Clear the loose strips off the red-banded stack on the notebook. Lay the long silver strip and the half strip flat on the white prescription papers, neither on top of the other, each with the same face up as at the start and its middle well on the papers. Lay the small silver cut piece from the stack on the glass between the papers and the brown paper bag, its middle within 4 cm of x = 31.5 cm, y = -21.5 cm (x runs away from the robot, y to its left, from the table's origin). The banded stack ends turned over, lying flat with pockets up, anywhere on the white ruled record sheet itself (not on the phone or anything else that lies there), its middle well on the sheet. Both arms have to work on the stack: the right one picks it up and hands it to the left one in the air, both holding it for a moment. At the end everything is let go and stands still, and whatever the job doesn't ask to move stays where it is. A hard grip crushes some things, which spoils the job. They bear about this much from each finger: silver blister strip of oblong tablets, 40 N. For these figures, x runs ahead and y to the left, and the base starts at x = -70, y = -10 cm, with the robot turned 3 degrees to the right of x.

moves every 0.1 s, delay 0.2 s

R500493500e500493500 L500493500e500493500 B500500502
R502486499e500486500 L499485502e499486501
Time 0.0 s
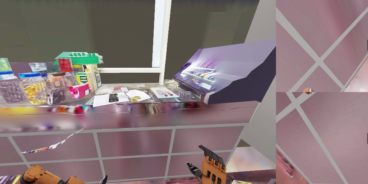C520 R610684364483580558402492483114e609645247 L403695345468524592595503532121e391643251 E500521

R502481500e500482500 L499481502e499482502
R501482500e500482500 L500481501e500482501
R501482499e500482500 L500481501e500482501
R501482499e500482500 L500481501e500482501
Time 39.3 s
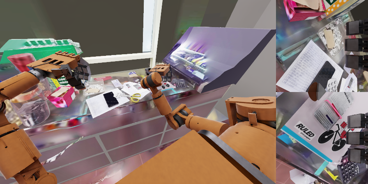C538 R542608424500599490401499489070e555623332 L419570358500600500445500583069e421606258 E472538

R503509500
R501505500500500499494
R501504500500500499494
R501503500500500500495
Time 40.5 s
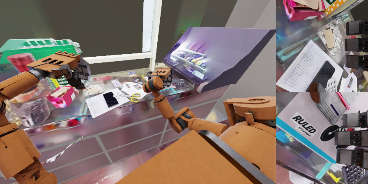C538 R544615424500600491401499489044e560627330 L419570358500600500445500583069e421606258 E472538

R500495500
R500489500
R499484499
R497481496
R495481493
R496486493
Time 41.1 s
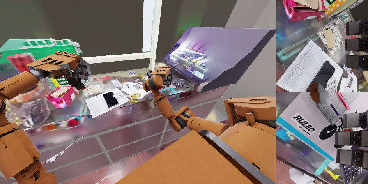C538 R544611423501599489401500488044e558625331 L419570358500600500445500583069e421606258 E472538

R497491495
R498496497
hold
hold
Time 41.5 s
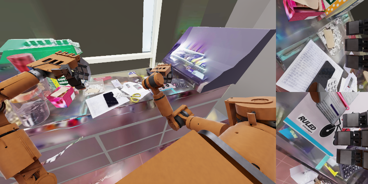C538 R542606421501599489401500488044e556624331 L419570358500600500445500583069e421606258 E472538

hold
R496495496498497503500 L502500498502501501508
R491491491496495506500 L504500497504503503508
R480481480494491513500 L509499494507507506500e474517490
R472473471491487518500 L513498491510509508500e464522486
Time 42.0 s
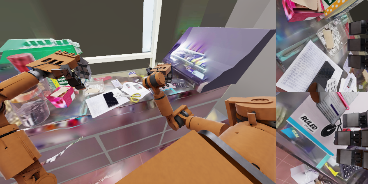C538 R541605419499599487401497486044e554622331 L419570357499600502445498584076e420607258 E472538

R467469468489485521500 L514498489512510510500
R466468466489484522500 L516499488513512511500
R466471466489484522500 L519498487514514511500e467516482
R467475468488484522500 L520497486515514512500e466514482
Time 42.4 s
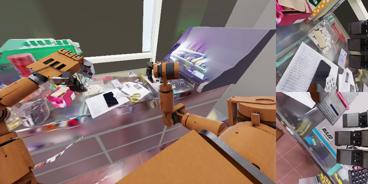C538 R531594407479593471409470471044e544614333 L424569354486597518459478588076e410614252 E472538

R467478468488483522500 L521498484517515514500
R469481468489483522500e495478511 L523498484517516513500
R471486469488484522500e503487512 L524497484517516513500
R473488470488484522500 L524497483517517514500
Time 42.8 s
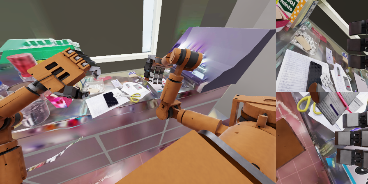C538 R517584393461576448433438460044e535602335 L433567348474585546485450585076e400620246 E472538

R473491471488484521500 L523498483516516514500
R473493471488483521500e503504499 L521498484516515513500
R473494471488483522500e507511498 L518498487513513511500
R474496471489483521500 L516498489511512509500
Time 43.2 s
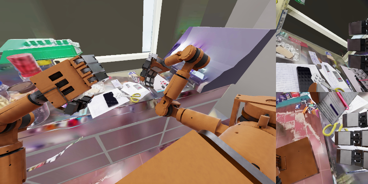C538 R505579380456551426467414461044e533598335 L442567341471564571516430570076e397621244 E472538

R475496472489484521500 L514497489511511509500
R474495471488484521500e499517483 L514498489511510509500
R473494471488483521500e502521482 L514498490511510509500
R474496471488483521500 L514498490511510510500
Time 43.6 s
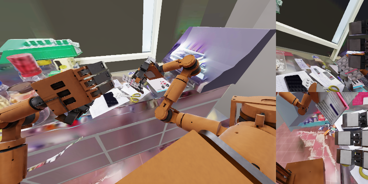C538 R494577368464523409504404474044e532602330 L449566337476546586538423552076e395618246 E472538

R473496471488484522500 L514498490511510510500
R473495471488484522500e496517472 L514498490510510509500
R474495472488484521500e501518474 L514498490510510509500
R476496473489484520500 L513498491510509509500
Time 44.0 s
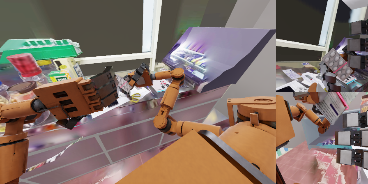C538 R485576358482500402534406493044e530608321 L454565333482530594553423535076e393615248 E472538

R482496481492489515500 L509499493507506506500
R488497487494493510500e504510489 L506499495505504504500
R495498495497497504500e508511497 L503499498502502502500
hold
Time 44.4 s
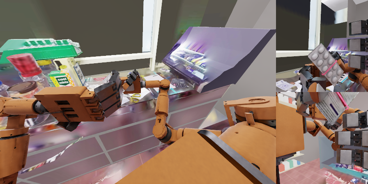C538 R475574346506483402556419518044e529612311 L459565330491515598566427517076e392611251 E472538

hold
hold
hold
L500496504501501500500
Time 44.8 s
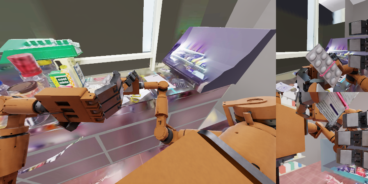C538 R473574345509480402559422521044e531615310 L460565329493513599567428515076e391610252 E472538

L499492509
L499484518502502501500
L500478525503503502500
L500483526502502501500
L500493522
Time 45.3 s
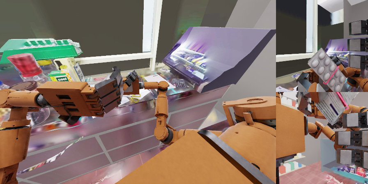C538 R473574345509480402559422521044e531615310 L459560335495511599568428512076e392604256 E472538

L500498514
L500501509
L501501505501500501490
L501500504501500500490
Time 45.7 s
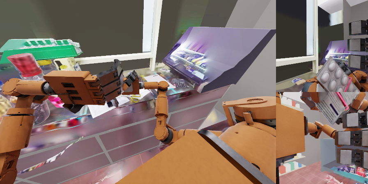C538 R474574345509480402559422521044e531615310 L459557343496510599569428510076e393596261 E472538

L500500504500500500493
L500500503500500500490
L500500503500500500492
L500501503500500500490
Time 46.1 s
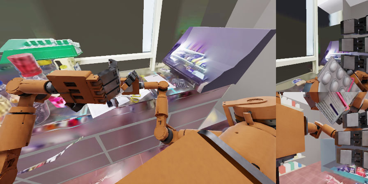C538 R473574345509480402559422521044e531615310 L459557345496509599569428509055e393595261 E472538

L500501502
hold
hold
hold
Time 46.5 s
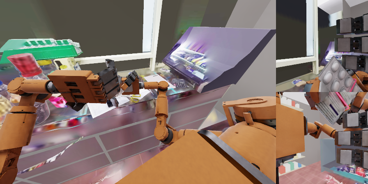C538 R473574345509480402559422521044e531615310 L459558346496509600569428509045e393595262 E472538

hold
hold
R500500500500500500513
R500500500500500500513
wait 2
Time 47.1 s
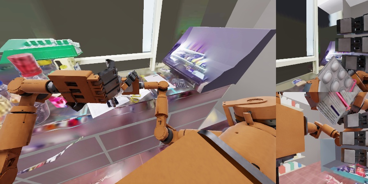C538 R473574345509480402559422521054e531615310 L459558346496509600569428509045e393595262 E472538

hold
hold
R501501500500500500513
R502501500500500500513
R503503503e514511506
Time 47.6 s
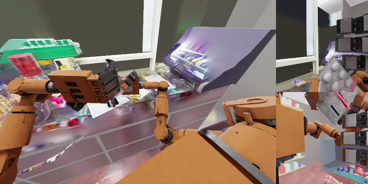C538 R473574345509480402559422521061e531615311 L459558346496509600569428509045e393595262 E472538

R504505506e519514509
R507512513 L496503501497498498500
R510516519 L493506502495495496500
R514517521e523510517 L486513506491489492500
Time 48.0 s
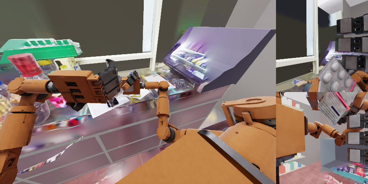C538 R475575347509481402559422521068e536619313 L459558346496510599569428510045e394596261 E472538

R517518523e527511518 L479519508487485489500
R528513519 L475523510486483487500
R538506514 L475523511485482486500
R543502511 L474525511484481486500e502532475
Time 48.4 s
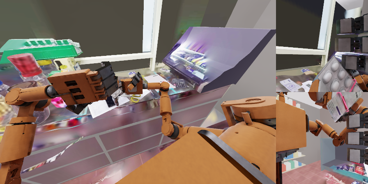C538 R481582356509481402559422521068e544622320 L453563348482526595555423532045e394606256 E472538

R543501509 L475524510485482486500e502527477
R545500508 L475524510484482486500
R545500509 L474524510484481487500
R545500509 L473523511485481487500
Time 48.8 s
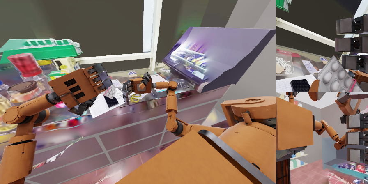C538 R499584361509481402559422521068e552623326 L442573352467553578526425561045e396618246 E472538

R545500508 L474524511485481486500
R543500508 L474524510485481486500
R541500508 L474523510485481487500
R530500506 L473523511484481487500
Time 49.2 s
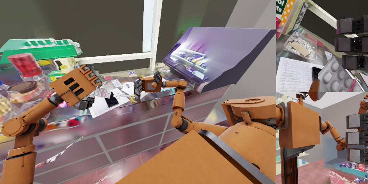C538 R517584365509481402559422521068e562623332 L431584356462576553492441580045e400625240 E472538

R518500503 L473523511485482488500
R508500501 L473522511485481488500
R502500501 L473523511484481487500
L474526510485482489500e520494508
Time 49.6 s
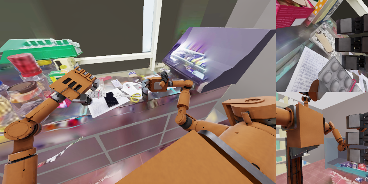C538 R528584367509480402559422521068e568623336 L420594361470593523459466585045e405627239 E472538

L477529509486484489500e514494507
L484529506491489493500
L491527503496494497500
L497523501498498499500e488508490
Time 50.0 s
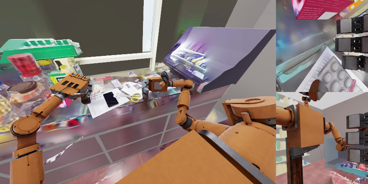C538 R528584367509480402559422521068e569623336 L410605364485599497436492576045e413625242 E472538

L499522500e481509488
L499515500
L500509500
L500504500500500500516
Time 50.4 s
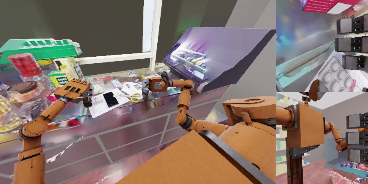C538 R528584367509480402559422521068e569623336 L409614365487599494433495574045e411627239 E472538

L500500500500500500516e488501498
L500498500500500500515e486500499
L499499500500500500512
L499498500
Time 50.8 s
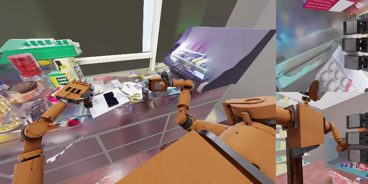C538 R528584367509480402559422521068e569623336 L410615365488599495433496574065e409628238 E472538

hold
hold
hold
hold
